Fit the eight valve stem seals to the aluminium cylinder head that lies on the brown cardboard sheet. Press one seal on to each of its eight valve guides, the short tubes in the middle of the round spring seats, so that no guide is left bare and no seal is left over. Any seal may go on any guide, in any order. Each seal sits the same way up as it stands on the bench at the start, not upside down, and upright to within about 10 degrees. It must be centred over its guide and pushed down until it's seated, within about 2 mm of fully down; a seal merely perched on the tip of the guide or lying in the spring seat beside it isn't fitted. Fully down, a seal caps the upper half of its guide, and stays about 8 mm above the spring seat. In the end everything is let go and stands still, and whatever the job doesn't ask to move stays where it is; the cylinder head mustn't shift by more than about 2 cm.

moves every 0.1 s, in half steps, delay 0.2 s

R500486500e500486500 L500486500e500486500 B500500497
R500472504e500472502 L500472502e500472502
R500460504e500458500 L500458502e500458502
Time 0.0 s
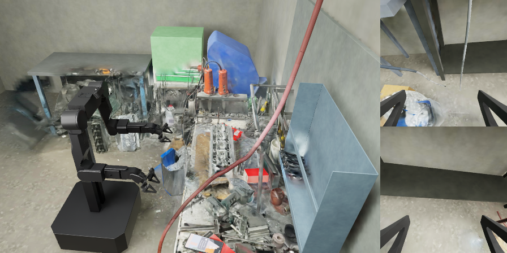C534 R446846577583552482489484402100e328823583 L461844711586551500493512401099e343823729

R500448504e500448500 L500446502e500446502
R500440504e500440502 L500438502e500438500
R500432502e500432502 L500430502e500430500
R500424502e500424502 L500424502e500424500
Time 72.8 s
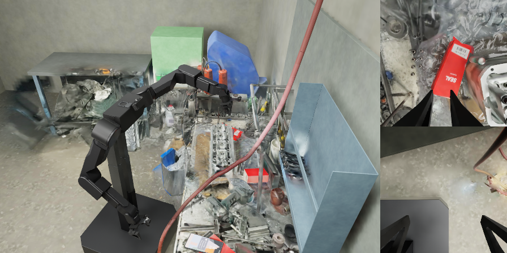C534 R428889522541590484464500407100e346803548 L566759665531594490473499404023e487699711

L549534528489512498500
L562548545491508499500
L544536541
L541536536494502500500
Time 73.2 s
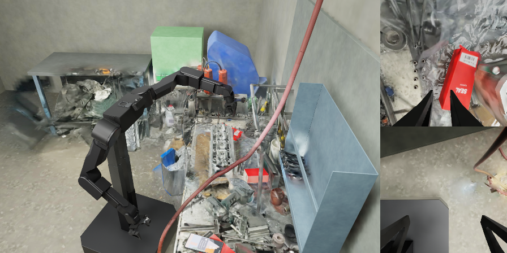C534 R428889522541590484464500407100e346803548 L575765670530593481465492407023e490702709

L542544525489512500500
L550560541494506500500
L536570538496502500500
L527574532496500500500
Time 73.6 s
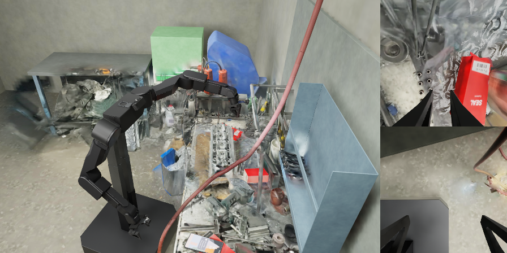C534 R428889522541590484464500407100e346803548 L582772674528592473457487411023e495707703

L513578523496502501500
L509572518e517552478
L502558512e508544488
L498548507
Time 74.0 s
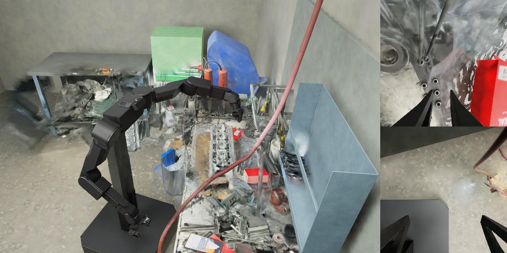C534 R428889522541590484464500407100e346803548 L587784677528591469454484413023e501715696

L497540503
L498534501
L497532503
L496532506
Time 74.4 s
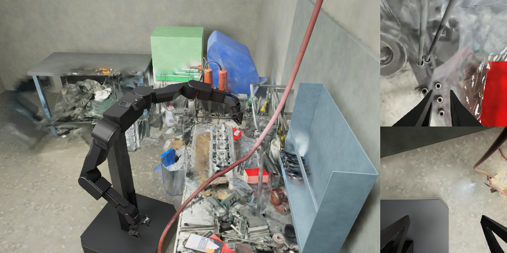C534 R428889522541590484464500407100e346803548 L588791678529590468455483412023e502720694

L496530506
L497528503
L496526501
L496526501
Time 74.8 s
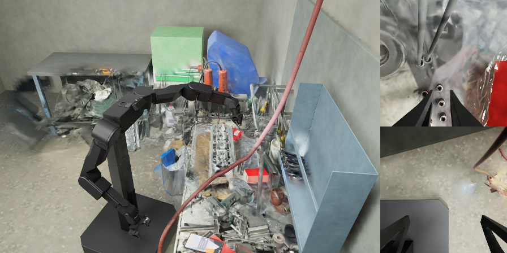C534 R428889522541590484464500407100e346803548 L588795678529591469455484412023e503723692

L495522504
L495516504
L496510501
L496510501
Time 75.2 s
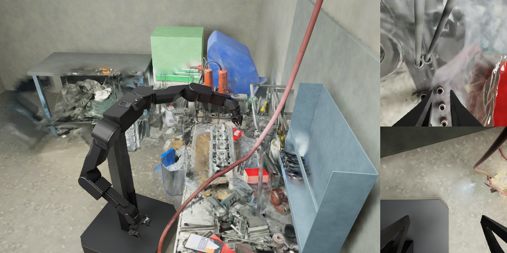C534 R428889522541590484464500407100e346803548 L588797678528591469455484412023e504724691

L496510501
L496510501
L496510501
L496506501
hold
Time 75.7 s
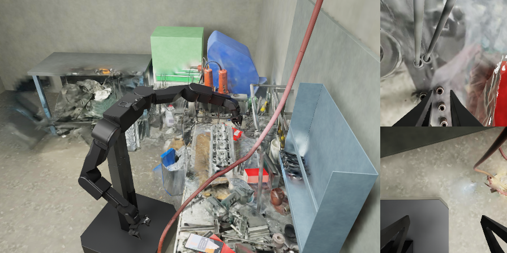C534 R428889522541590484464500407100e346803548 L587798678528591469455483412023e504725691

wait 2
L500504500
L503506501
L503512501
L503514501
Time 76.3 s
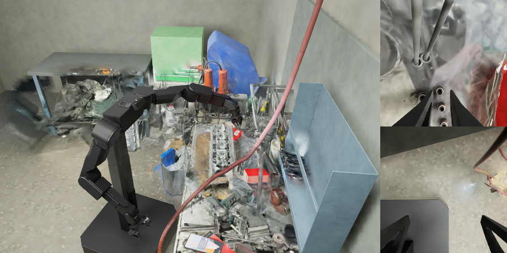C534 R428889522541590484464500407100e346803548 L587799678528591468455483412023e504725691

L501514502
L501512504
L501506502
hold
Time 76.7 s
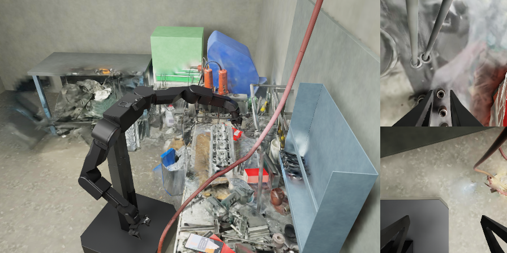C534 R428889522541590484464500407100e346803548 L587802678528591469455484412023e505727689

hold
hold
L501498502500500500495
L501500502500500500495
L501500502500500500492
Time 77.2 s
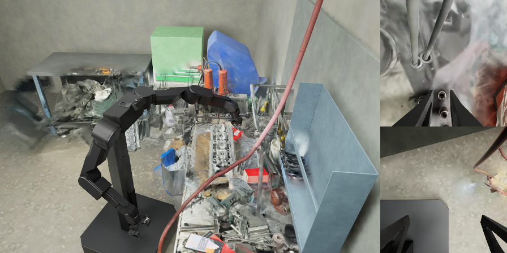C534 R428889522541590484464500407100e346803548 L587802678528591469455484412022e505728689

L500500500500500500492
L499500498500502500493
L499500498500502500495
L500500500500500500495
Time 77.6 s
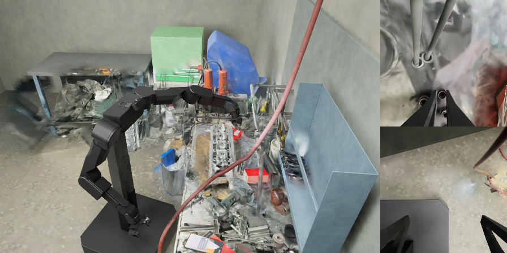C534 R428889522541590484464500407100e346803548 L587802679528591469455484412012e505728689

L500500500500500500495
L501500502500500500495
L501500502500500500506
hold
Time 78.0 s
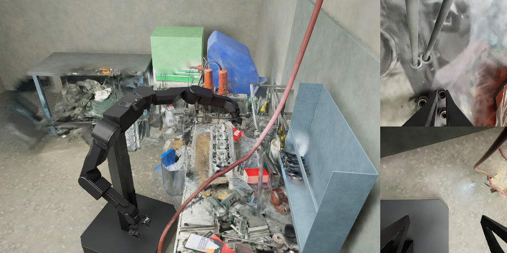C534 R428889522541590484464500407100e346803548 L587802678528591469455484412011e505728688

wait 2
L498490501
L498480501
L501458497
L501438497
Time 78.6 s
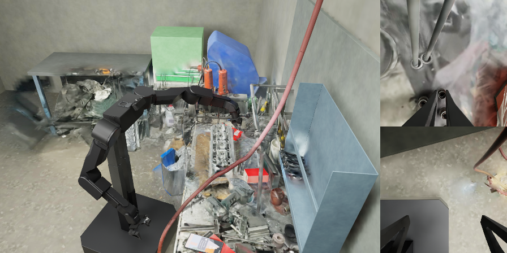C534 R428889522541590484464500407100e346803548 L587802678528591469455484412011e505727689

L506404500
L505388502499498496500
L495380493499494496500
L484380485497494499500
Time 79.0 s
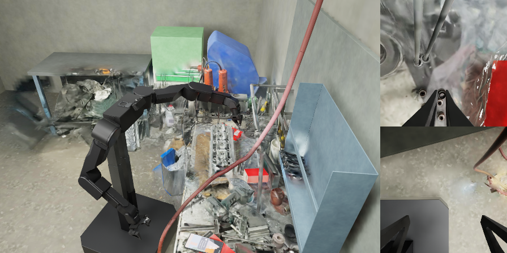C534 R428889522541590484464500407100e346803548 L587792678527591469456483412011e502721694

L450396465497494499500e439454581
L433410453497490497500e431466584
L406418429493494498500
L404416421497494497500
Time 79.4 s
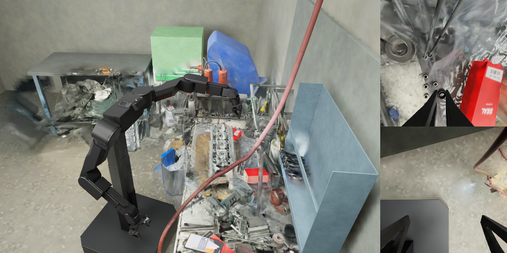C534 R428889522541590484464500407100e346803548 L583773677530592473466484407011e495711705

L401418416497496497500
L400424423497496497500
L418436431497496497500
L436448434499496496500
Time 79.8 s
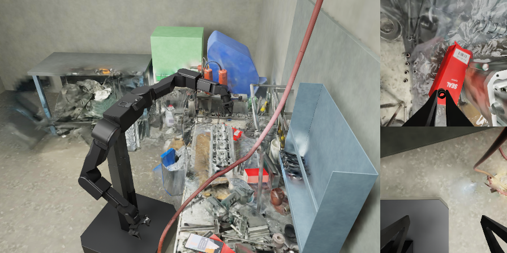C534 R428889522541590484464500407100e346803548 L566761666532592476478482404011e484707716

L445456433499496496500
L463466452e500502500
L473472440499502496500e517504487
L479486433497492499500
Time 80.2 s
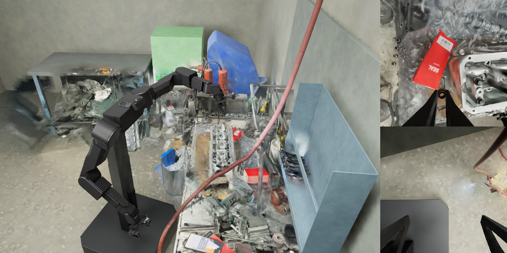C534 R428889522541590484464500407100e346803548 L555753657534591477484482403011e482705718

L469494413500496500500
L475490435
L479496439500502500500
L483500438498494501500
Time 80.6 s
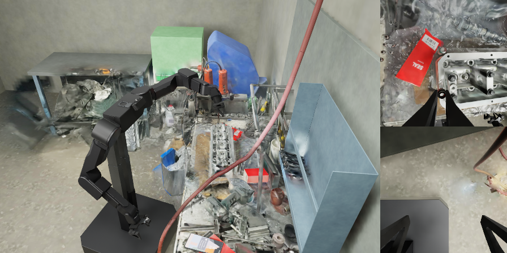C534 R428889522541590484464500407100e346803548 L551751645536591479489481402011e487705713

L482500425
L480518424500504500500
L485538439
L486534464
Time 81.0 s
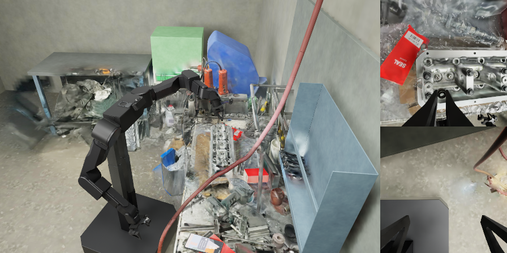C534 R428889522541590484464500407100e346803548 L549751633537590479492481402011e493705706

L489542476
L497548486
L493566488e512550491
L492538490e508534493
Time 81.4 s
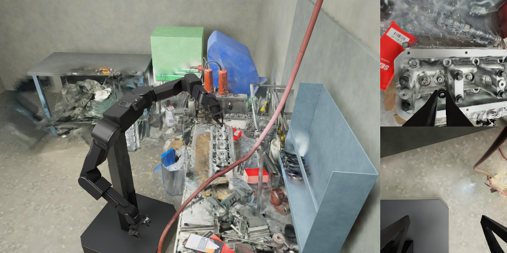C534 R428889522541590484464500407100e346803548 L549759626538590479492480402011e498709700

L498522490
L502518495
L498530494
L498528494
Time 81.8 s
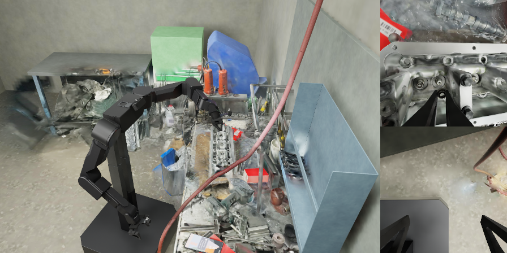C534 R428889522541590484464500407100e346803548 L548767625537591479492480402011e499716699

L500508496
L502504495
L502508495
L500514496
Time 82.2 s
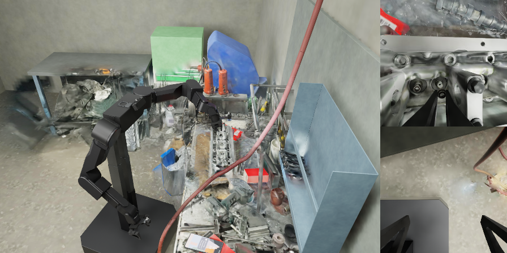C534 R428889522541590484464500407100e346803548 L548772624536591479492481402011e500719699

L499510498
L501506497
L501506497
L501508497
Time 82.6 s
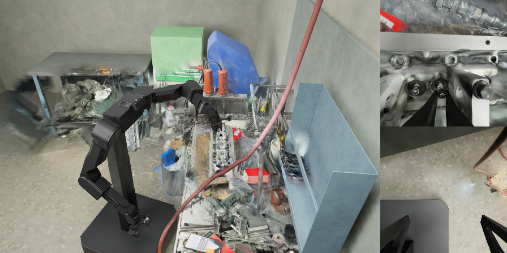C534 R428889522541590484464500407100e346803548 L548775624536591479492481402011e500721698

hold
L501496497
L501494497
L501494497
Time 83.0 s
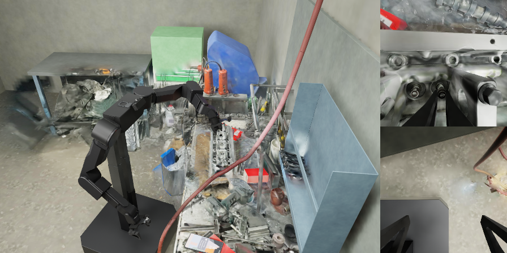C534 R428889522541590484464500407100e346803548 L548777624536591479492481402011e500722698

L501496497
L501496497
L501496497
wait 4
L501500502
L501502504
L501504504
L501506504
L500510504
L498512505
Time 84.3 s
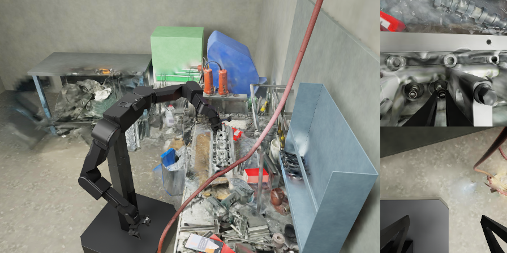C534 R428889522541590484464500407100e346803548 L548776624537591479491480402011e500722698

L496514506
L496512506
L498514505
L500514504
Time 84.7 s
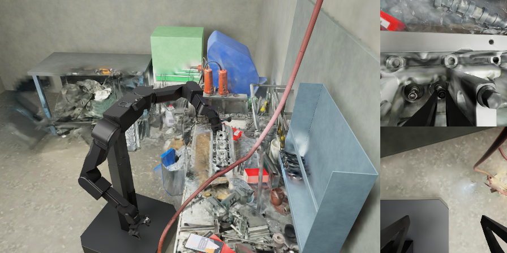C534 R428889522541590484464500407100e346803548 L548777624537590479491480402011e500722698

L498512505
L498512507
L498508505
L498508505
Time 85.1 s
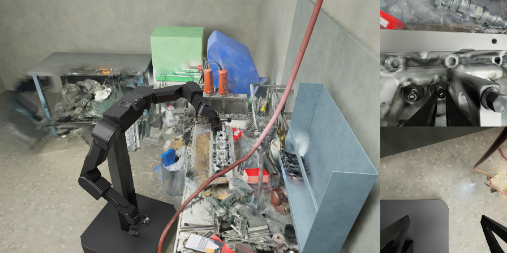C534 R428889522541590484464500407100e346803548 L548778624537590478491480402011e500723698

L498508505
L500506504
L500502504
L500502504
hold
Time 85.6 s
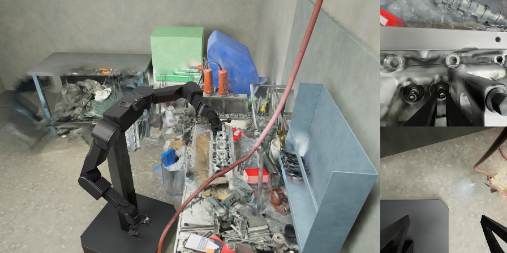C534 R428889522541590484464500407100e346803548 L548779624537591479491480402011e500723698

hold
L500498500500500500514
L500496500
L500490500
L499484496500500500494
L499474498500500500495
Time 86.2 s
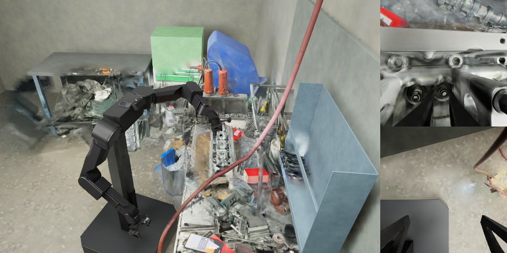C534 R428889522541590484464500407100e346803548 L548779625537591479492481402020e499723699

L500466500499502498495
L503460503
L501460504
L501470508
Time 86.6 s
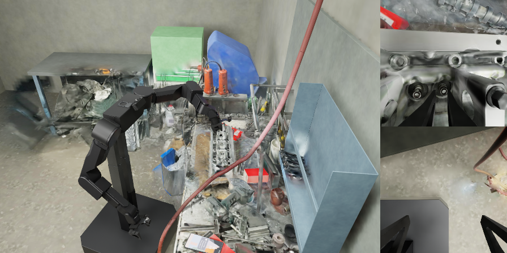C534 R428889522541590484464500407100e346803548 L548777625536591479492480402015e499722699

L502480506
L499488503
L500488500
L500488500
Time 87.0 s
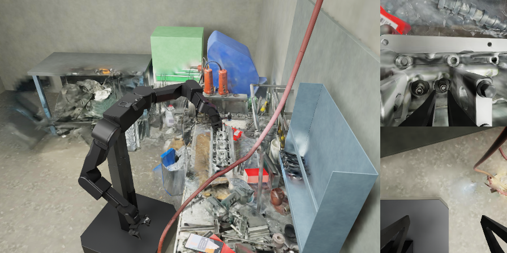C534 R428889522541590484464500407100e346803548 L548774626536591479492480402015e499720700

L500488500
L500488500
L501492502
L501496502
hold
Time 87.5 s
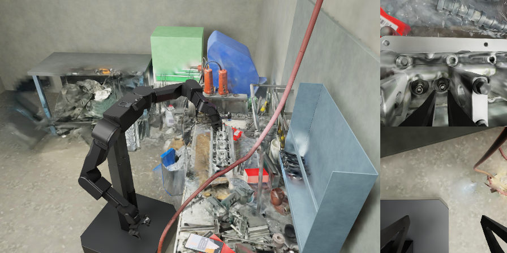C534 R428889522541590484464500407100e346803548 L548773625536591478492480402015e499719700

hold
hold
L501486502500500500509
L500474504500500500509
L500450506499498498506
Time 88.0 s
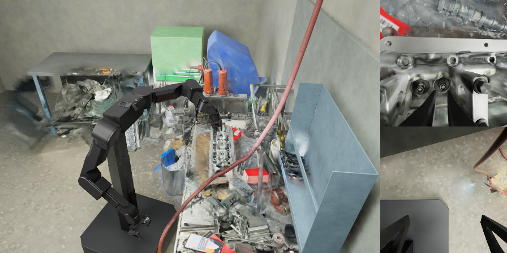C534 R428889522541590484464500407100e346803548 L548772626536591479492480402017e499719700

L501434508
L502418510
L502412516
L509430540501500497500
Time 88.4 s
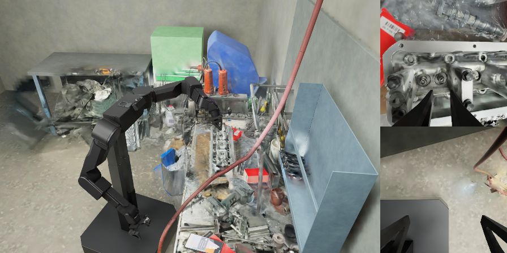C534 R428889522541590484464500407100e346803548 L547763627535591478492480402023e497713701

L512452560504500499500
L517484577506500500500
L522496579506502500500e463502544
L521502578507502502500e468508540
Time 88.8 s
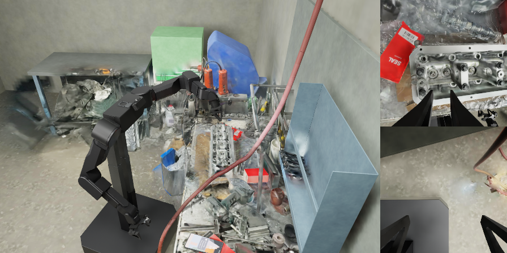C534 R428889522541590484464500407100e346803548 L548750634535591479489482402023e493706706

L523508577508504503500
L527514577511506502500
L531518582512504504500
L523508555507500502500
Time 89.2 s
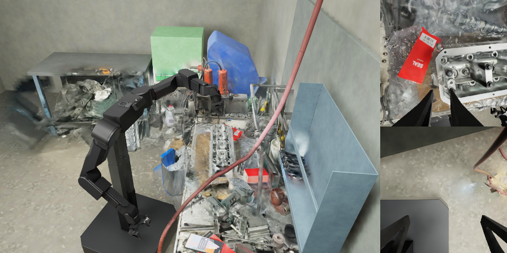C534 R428889522541590484464500407100e346803548 L551750648534592482482488402023e486706714

L532510550506500500500
L538520550511508500500
L549530567511504502500
L533526552508498503500
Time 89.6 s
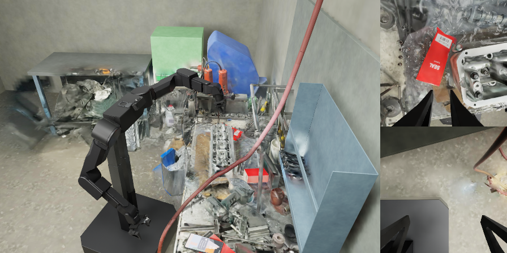C534 R428889522541590484464500407100e346803548 L555753657532594486476494403023e483706717

L536532549510500503500
L540544544512508504500
L551554555513504506500
L536540538510500505500
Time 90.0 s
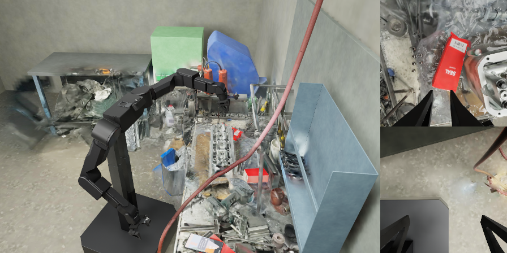C534 R428889522541590484464500407100e346803548 L562756666532594490470500405023e483706716

L537536531510504503500
L543542535511510502500
L553554548515506505500e535502463
L535542536510502505500e525498471
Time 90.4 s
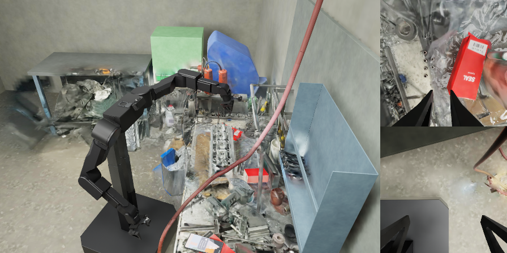C534 R428889522541590484464500407100e346803548 L569762674531595495465506407023e486707714

L534538532510502503500
L540540532509508501500
L545552539512506504500
L530574534513502506500
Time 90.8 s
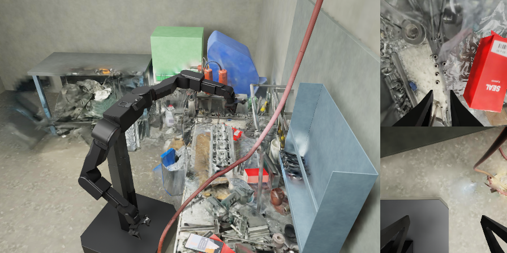C534 R428889522541590484464500407100e346803548 L576769681529596499459512409023e490708710

L520582524510500503500
L509582514508504503500
L503576507506502504500
L501564502
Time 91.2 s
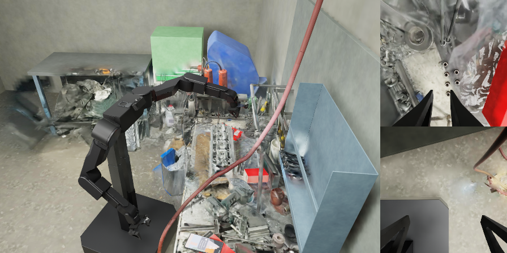C534 R428889522541590484464500407100e346803548 L582780686529596503456516412023e495711704

L498554501
L497546499
L499540498
L500536496
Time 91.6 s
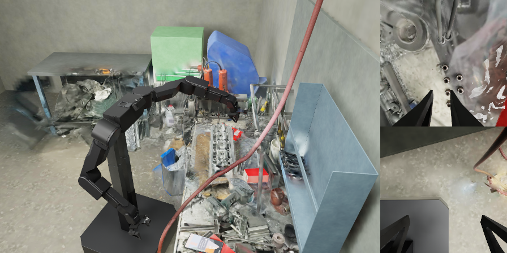C534 R428889522541590484464500407100e346803548 L582790687529596505456517412023e498715701

L499534496
L497530497e504522494
L497524497e503520497
L498524494
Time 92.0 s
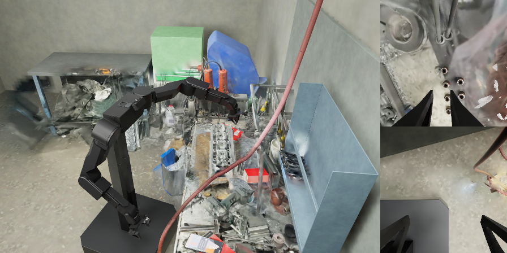C534 R428889522541590484464500407100e346803548 L583794687529596505456518412023e498717700

L500522494
L500526494
L499522492
L501514491
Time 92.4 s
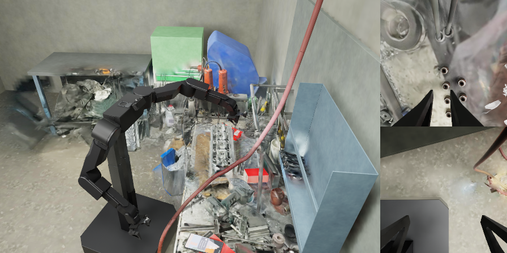C534 R428889522541590484464500407100e346803548 L582796688528596506456518412023e498719701

L500512494
L499512492
L499512492
L499512492
L500508494
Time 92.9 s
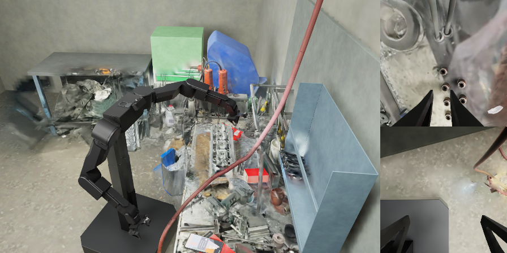C534 R428889522541590484464500407100e346803548 L582797687528596506456518412023e499720700

L501502497
hold
hold
hold
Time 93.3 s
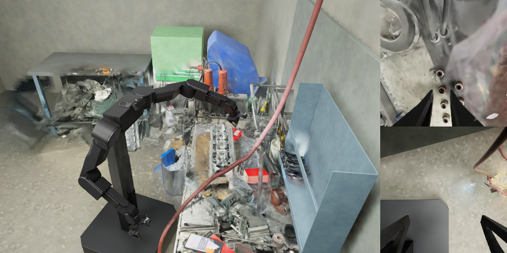C534 R428889522541590484464500407100e346803548 L582798687527596505456518412023e499720699

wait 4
L500504500
L501506502
L499510503
L501512502
